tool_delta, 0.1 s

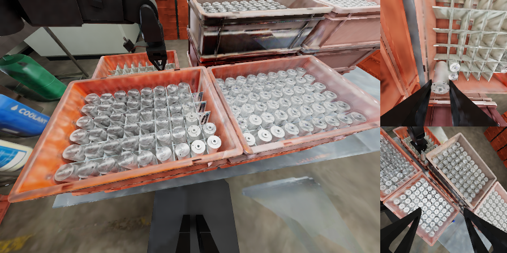R 277 -83 314, -33 83 45, 55 -22 81, 84. L -124 272 445, 0 100 1, -18 -1 98, 34. Base. Camera 444, 0 87 50, 100 0 0

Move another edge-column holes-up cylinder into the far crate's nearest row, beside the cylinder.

R500500500500500500501 L500500503500500500484 B500500500
